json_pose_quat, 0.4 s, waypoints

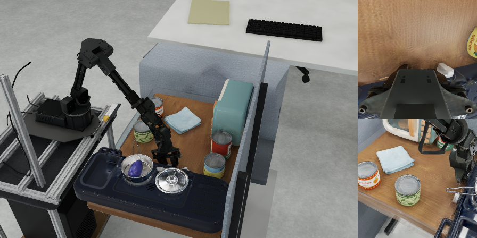R 383 -111 28, 35 -13 -93, 94 0 35, 28. Camera 658 -913 956, -22 72 -66, 96 29 0
{"arm": {"position": [0.383, -0.111, 0.028], "rotation": [0.172, 0.701, 0.687, 0.081], "gripper": 0.028}}

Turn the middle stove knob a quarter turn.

{"arm": {"position": [0.380, -0.112, 0.029], "rotation": [0.241, 0.691, 0.665, 0.150], "gripper": 0.000}}
